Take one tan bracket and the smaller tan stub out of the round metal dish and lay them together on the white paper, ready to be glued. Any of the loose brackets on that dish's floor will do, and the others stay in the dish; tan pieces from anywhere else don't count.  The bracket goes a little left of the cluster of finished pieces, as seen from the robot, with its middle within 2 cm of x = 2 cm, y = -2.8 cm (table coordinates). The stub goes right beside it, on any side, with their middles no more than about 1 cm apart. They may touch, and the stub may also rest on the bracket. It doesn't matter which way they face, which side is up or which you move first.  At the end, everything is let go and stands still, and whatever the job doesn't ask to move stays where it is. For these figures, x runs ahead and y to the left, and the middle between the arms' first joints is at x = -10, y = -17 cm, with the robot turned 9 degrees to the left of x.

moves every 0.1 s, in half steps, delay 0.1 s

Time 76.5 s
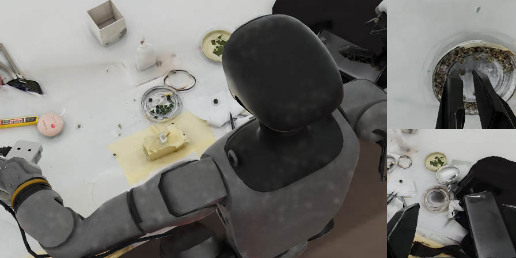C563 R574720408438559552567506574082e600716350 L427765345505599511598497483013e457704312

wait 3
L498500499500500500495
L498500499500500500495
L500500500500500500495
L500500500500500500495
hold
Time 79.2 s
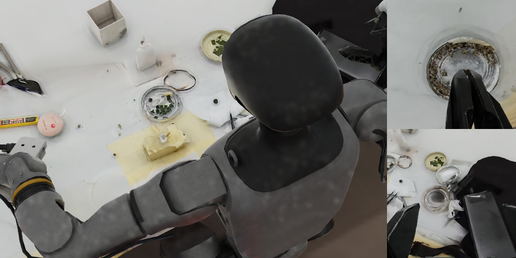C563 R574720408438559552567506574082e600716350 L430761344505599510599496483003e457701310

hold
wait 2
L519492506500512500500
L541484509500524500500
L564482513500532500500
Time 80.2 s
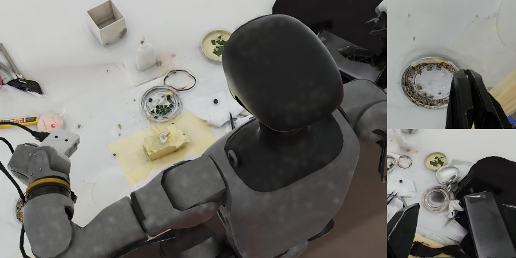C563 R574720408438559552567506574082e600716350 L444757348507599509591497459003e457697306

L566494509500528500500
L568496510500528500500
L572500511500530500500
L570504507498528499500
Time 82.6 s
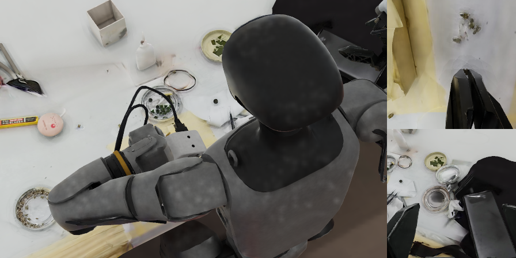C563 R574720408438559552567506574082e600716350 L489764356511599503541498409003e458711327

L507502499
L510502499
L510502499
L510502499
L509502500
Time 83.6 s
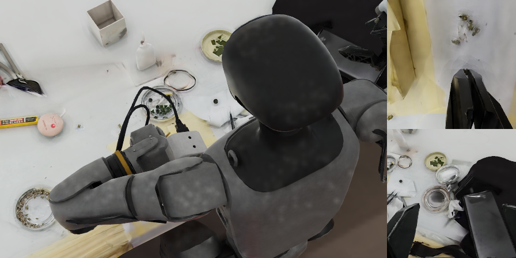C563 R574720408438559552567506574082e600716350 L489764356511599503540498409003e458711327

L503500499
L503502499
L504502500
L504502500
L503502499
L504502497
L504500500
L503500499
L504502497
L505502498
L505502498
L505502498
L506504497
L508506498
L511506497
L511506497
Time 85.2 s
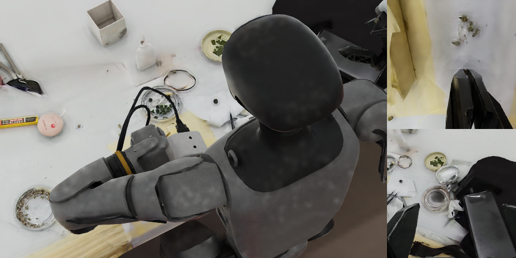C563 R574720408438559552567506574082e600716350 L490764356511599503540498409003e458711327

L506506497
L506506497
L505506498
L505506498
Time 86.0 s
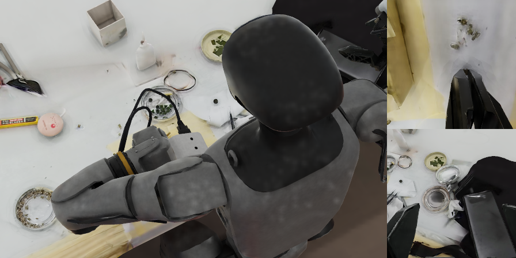C563 R574720408438559552567506574082e600716350 L490765356511599503541498409003e459712327

L505506498
L506506497
L506506497
L500500500500500500500
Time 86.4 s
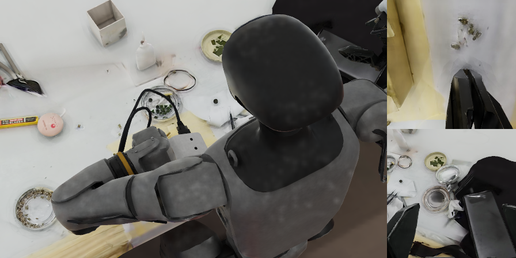C563 R574720408438559552567506574082e600716350 L490766356510599503541499409003e459712327

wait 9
L501500498500500500514
L501500498500500500510
L502500501500500500505
L502500501
hold
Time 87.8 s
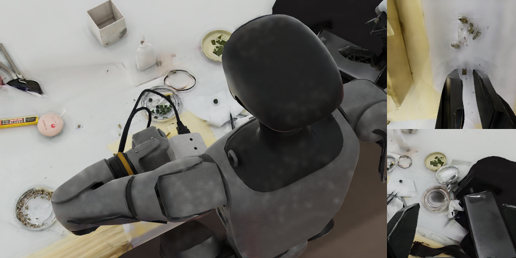C563 R574720408438559552567506574082e600716350 L490766356510599503541498409013e459712327

hold
hold
hold
hold
hold
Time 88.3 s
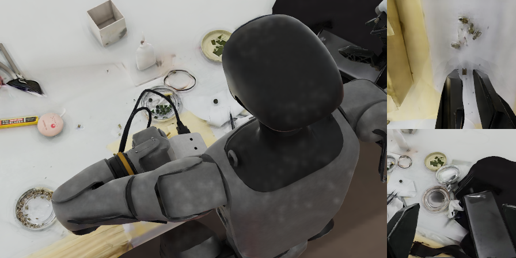C563 R574720408438559552567506574082e600716350 L490766356510599503541499409013e458711326

L489482496500496500500
L474462493500490500500
L453454485499486497500
L444458478499484497500
L447464484502488497500
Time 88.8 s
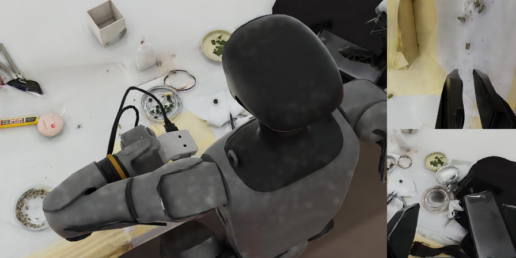C563 R574720408438559552567506574082e600716350 L482760352508600503549498413013e456706320

L446468490505490496500
L437476490505488496500
L436480492504488497500
L435482498506488497500
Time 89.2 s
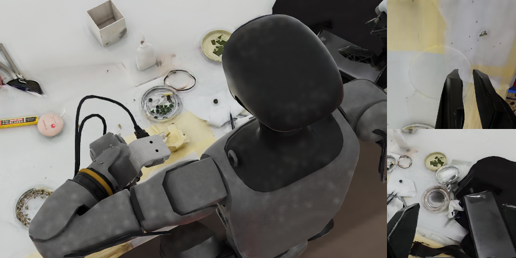C563 R574720408438559552567506574082e600716350 L471757348510600502555497417013e456695309

L428486494505488498500
L430488493505488498500
L430490498507488499500
L425494495507486499500
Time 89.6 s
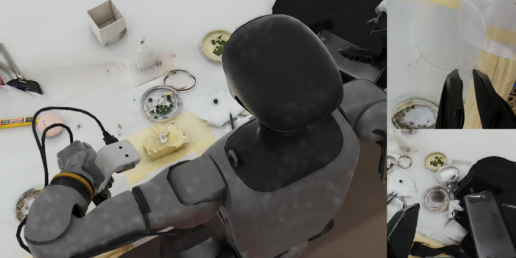C563 R574720408438559552567506574082e600716350 L460756344510599503561496421013e457686306

L429496492504484500500
L425498490504484500500
L420500487504484500500
L424500485503486499500
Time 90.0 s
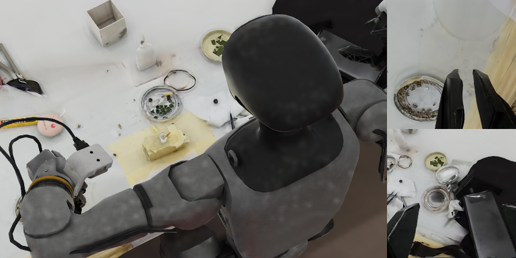C563 R574720408438559552567506574082e600716350 L448757341510599506568498426013e458684305

L431502484502486501500
L435502484501488503500
L441502487500490504500
L449500489500492504500
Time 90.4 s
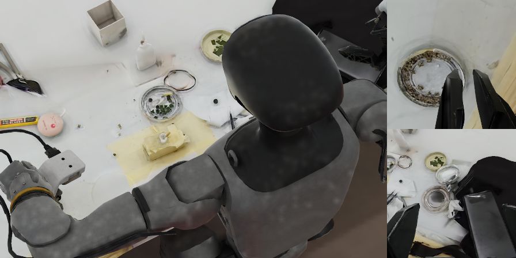C563 R574720408438559552567506574082e600716350 L438759339511599508572498431013e457688305

L458498488498492503500
L467496489499494502500
L472496493499494502500
L473496494499494502500
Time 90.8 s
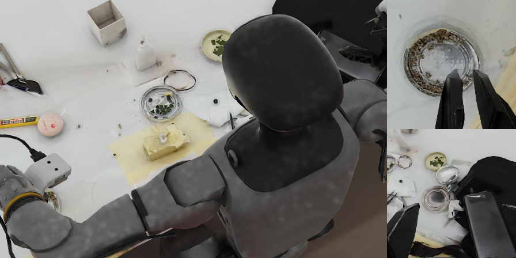C563 R574720408438559552567506574082e600716350 L434760338511599508574497433013e457692305

L473496494499492502500
L473496492499492502500
L474498493501492503500
L478496494501494503500
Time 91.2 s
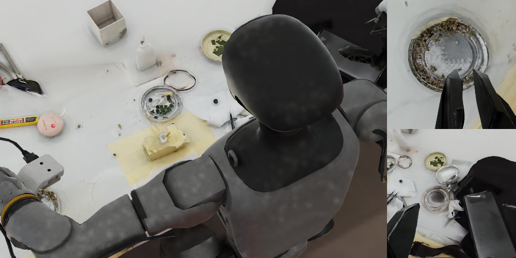C563 R574720408438559552567506574082e600716350 L431761338510599508576497435013e457695306

L484494496
L489490499
L492490498
L492490498
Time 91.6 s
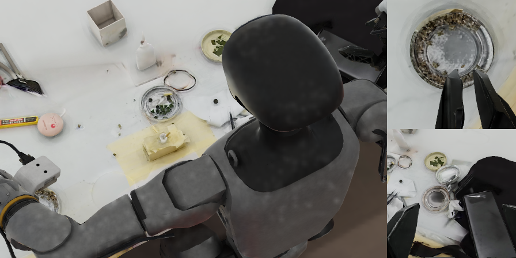C563 R574720408438559552567506574082e600716350 L430762337510599508576497436013e457696306

L491490500
L491490500
L488490500
L491490500
L491490500
L491490500
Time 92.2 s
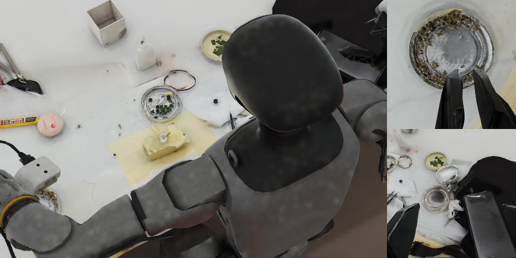C563 R574720408438559552567506574082e600716350 L430762337510599507576497436013e457696306

L488488500
L488488500
L490490501
L490490501
L490490501
L490490501
L490490501
L490490501
L490490501
L491490500
L493492501
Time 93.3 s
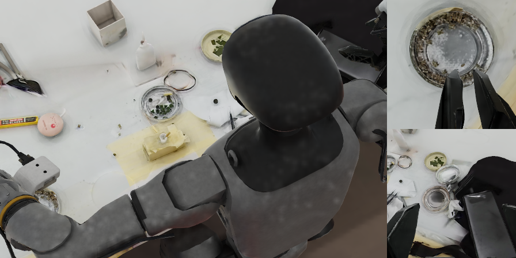C563 R574720408438559552567506574082e600716350 L430761337510599508577497436013e457696306

L496494500
L497496498
L497496498
L498496499
L497502501
L499508502
L499508502
L501512498
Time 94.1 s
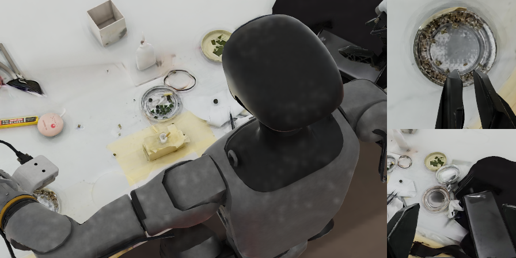C563 R574720408438559552567506574082e600716350 L429761338510599508577498436013e457696306

L501514498
L503512499
L501510498
L501510498
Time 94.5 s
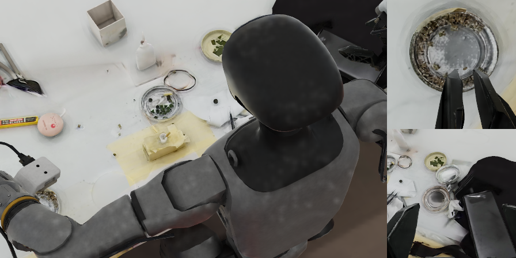C563 R574720408438559552567506574082e600716350 L430763338510599508577498436013e457697307

L503510499
L500508500
L500506500
L500506500
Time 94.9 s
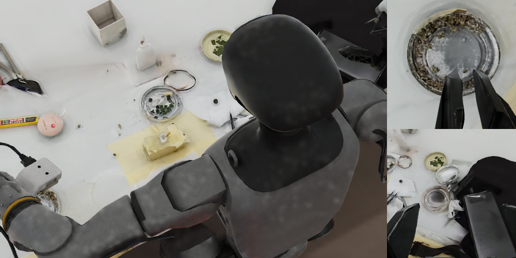C563 R574720408438559552567506574082e600716350 L430764338510599508577498436013e457698307

L499506497
L501506498
L501504498
L500504500
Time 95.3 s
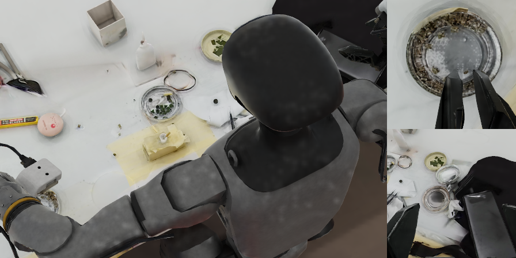C563 R574720408438559552567506574082e600716350 L430765338509599508577498437013e457698307

L501506498
L501506498
L501504498
L501506498
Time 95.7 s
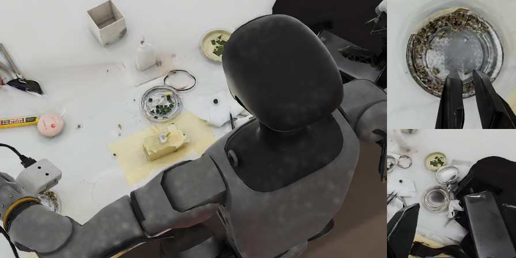C563 R574720408438559552567506574082e600716350 L430765338509599508577498436013e457699307

L501506498
L500500500
hold
hold
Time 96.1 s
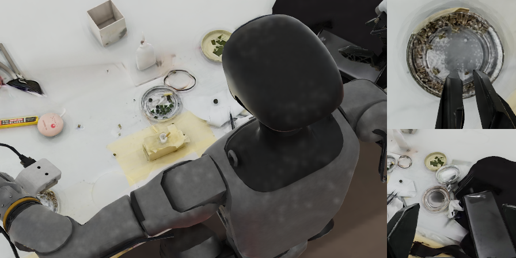C563 R574720408438559552567506574082e600716350 L429765338509599508577498436013e457699307

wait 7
L500500500500500500495
L500500500500500500495
L500500500500500500495
L500500500500500500495
hold
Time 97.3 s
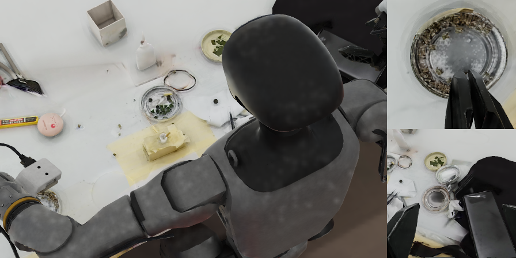C563 R574720408438559552567506574082e600716350 L429765338509599508577498436003e457699307

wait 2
L500500500500500500506
L500494500
L500488500
L510476503
L517464510
L517472514
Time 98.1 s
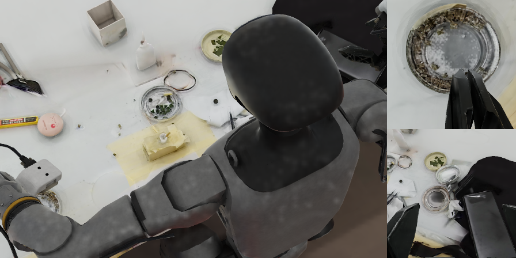C563 R574720408438559552567506574082e600716350 L431762336509599505577496436003e457697306

L509484517
L500492512
L497494505
L497494505
